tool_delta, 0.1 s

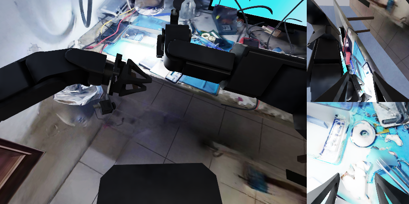R 65 357 433, 4 79 61, 100 0 -6, 58. L -25 301 235, 92 40 1, -40 92 4, 40. Base. Camera 374, 0 86 51, 100 0 0

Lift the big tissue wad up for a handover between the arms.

R500502500499499499494 L500500500500500500499 B500500500
